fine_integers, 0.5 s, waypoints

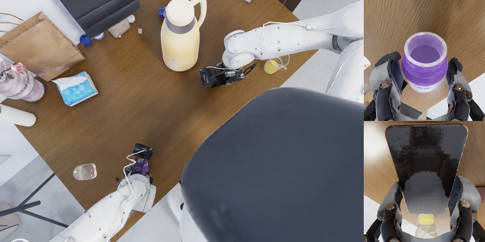R 334 -348 64, 1 -1 -100, 90 -44 1, 73. L 266 190 85, 26 -4 -96, -82 -53 -20, 63. Camera 190 35 970, 13 -12 -98, -67 -75 0
33372,-34824,6419,26507,16608,-13,7316,26623,19025,8531,-26421,14760,-3840,6254

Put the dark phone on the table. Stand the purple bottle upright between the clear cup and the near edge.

34009,-23205,6326,26487,16769,58,5774,25996,27867,9522,-28003,9916,-11369,5232
